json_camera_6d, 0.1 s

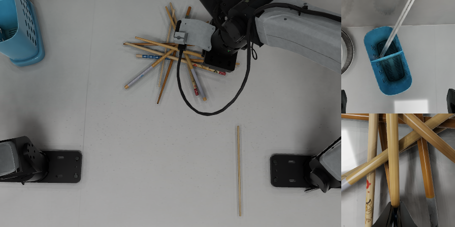R 88 -129 717, -22 13 97, 20 -96 18, 6. L -338 -207 463, 3 -28 96, 100 4 -2, 98. Camera 712, -1 -18 -98
{"right": {"position": [0.088, -0.129, 0.717], "rotation": [-0.955, -0.233, -0.181, 0.202, -0.963, 0.176], "gripper": 0.006}, "left": {"position": [-0.338, -0.207, 0.463], "rotation": [0.028, -0.959, -0.283, 0.999, 0.036, -0.023], "gripper": 0.098}}

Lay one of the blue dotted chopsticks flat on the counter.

{"right": {"position": [0.086, -0.132, 0.705], "rotation": [-0.955, -0.233, -0.181, 0.202, -0.963, 0.176], "gripper": 0.003}, "left": {"position": [-0.338, -0.207, 0.463], "rotation": [0.028, -0.959, -0.283, 0.999, 0.036, -0.023], "gripper": 0.098}}
